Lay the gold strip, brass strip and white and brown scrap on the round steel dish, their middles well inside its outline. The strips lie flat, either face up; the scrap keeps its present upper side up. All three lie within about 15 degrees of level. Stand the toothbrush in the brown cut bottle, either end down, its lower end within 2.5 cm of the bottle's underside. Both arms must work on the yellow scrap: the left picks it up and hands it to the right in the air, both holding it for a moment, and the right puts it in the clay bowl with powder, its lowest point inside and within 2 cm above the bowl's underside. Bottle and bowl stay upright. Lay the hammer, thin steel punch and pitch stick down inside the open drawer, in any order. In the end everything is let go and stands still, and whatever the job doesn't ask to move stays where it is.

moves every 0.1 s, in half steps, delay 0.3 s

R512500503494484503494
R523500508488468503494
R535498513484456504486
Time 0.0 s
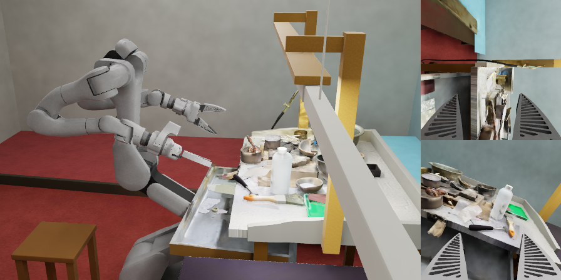C520 R502664624593535489503465406118e340629655 L514664754594534490534406497119e350628757

R544494516480448504490
R550490517478444502485
R550490517478442502491
R550490515478444502486
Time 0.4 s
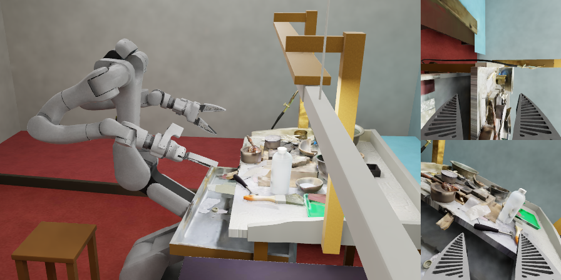C520 R506666625592539508526457413105e346637642 L514664754594534490534406497119e350628757

R550488513478444502491
R549488511478444502485
R549488505478444502490
R545490504476444502485
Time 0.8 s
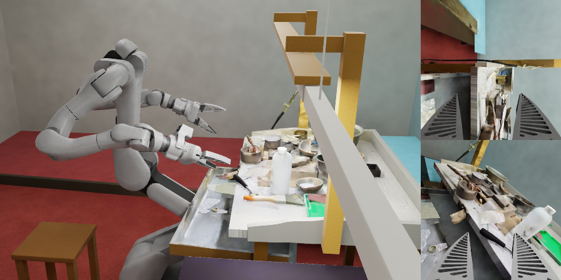C520 R514666628581546537558448437085e364646615 L514664754594534490534406497119e350628757

R544490500476444502491
R542490494478446502478e629410401
R541486486478450500483e624392413
R534488481478458498493
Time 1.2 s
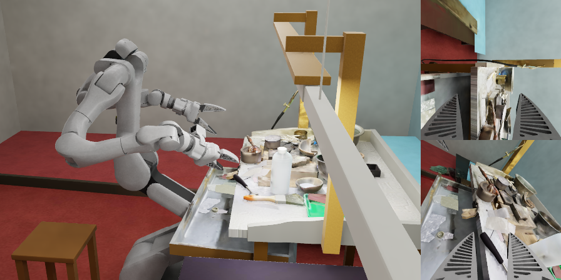C520 R521667631559556558579445473064e389642592 L514664754594534490534406497119e350628757

R536478476481466496500
R538472478482476498500
R540466482480482498500e582472496
R537474484476490502500e566466495
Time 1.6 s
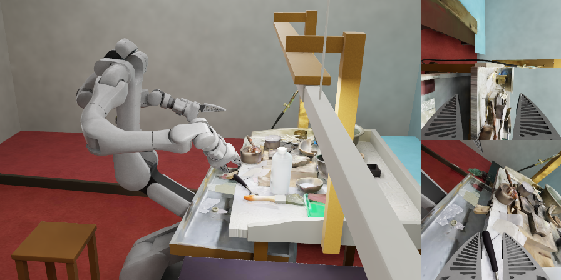C520 R525671631534566567585448508043e412628578 L514664754594534490534406497119e350628757

R532480481473496507500
R527484485475500507500
R528478483478500504500
R523484486480500504500
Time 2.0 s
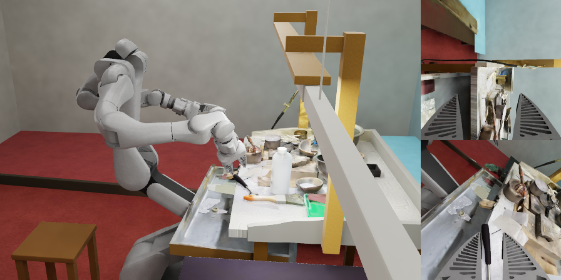C520 R528672629522577560586456525043e427622577 L514664754594534490534406497119e350628757

R528474483480500500500
R525478485482500502500
R525478485484500502500
R529474485484500500500
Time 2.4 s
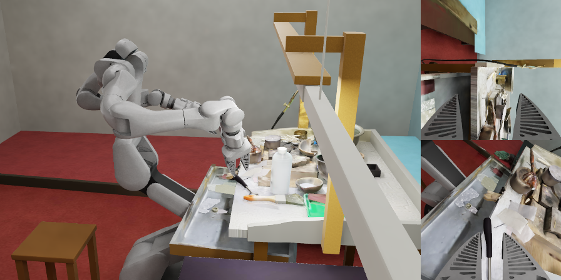C520 R530674627515586548589467532043e434614575 L514664754594534490534406497119e350628757

R527478487482500502500
R525480487480500502500
R531474487480500502500
R527480485476498504500
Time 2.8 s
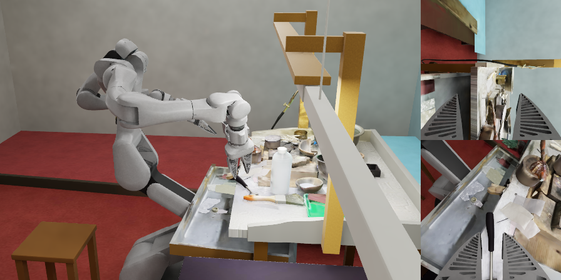C520 R530675624509592538590476535043e440605575 L514664754594534490534406497119e350628757

R532480481472498505500
R534482479471498507500
R532484479471498509500
R525482493482498504500
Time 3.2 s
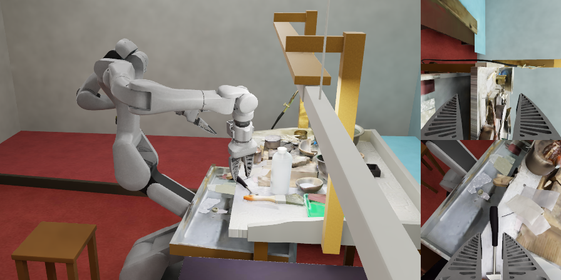C520 R531677621502597523592489539043e448595577 L514664754594534490534406497119e350628757

R519480504494498499500
R504492504
hold
hold
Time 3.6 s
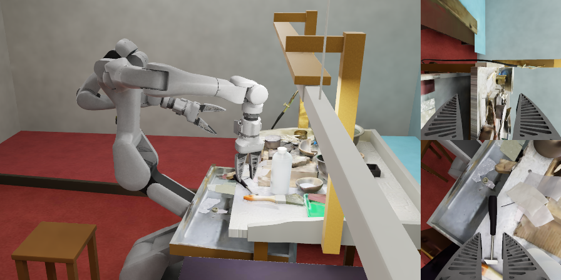C520 R535676617497600508591500541043e458584582 L514664754594534490534406497119e350628757

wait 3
R498516504
R497532508
R493538509
R494538505e500486500
R496532502e502478502
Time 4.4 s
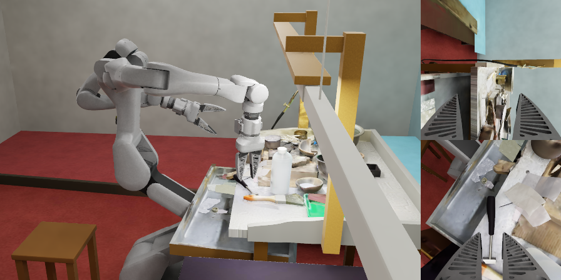C520 R535677618497600508591499541043e458584582 L514664754594534490534406497119e350628757

R511510505
R509504505502498496460
R502504502502498498460
R498502502500498500475
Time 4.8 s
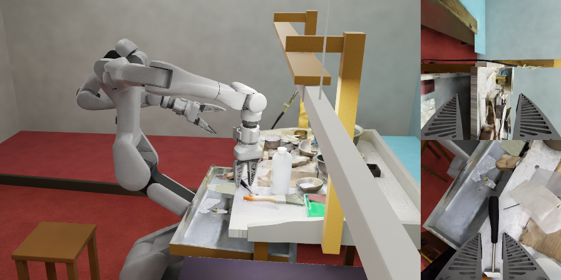C520 R534684619496600508592501540043e459583583 L514664754594534490534406497119e350628757

R500502500500498500486
R500502500500500500486
R500502500500500500486
R500492500
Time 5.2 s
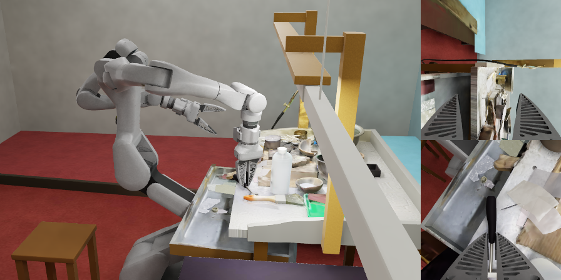C520 R534684619497600508591500541014e459582583 L514664754594534490534406497119e350628757

R500484500
R500454500e498462502
R502428504e496448502
R513440505
R508474503
R500496502
R498498504
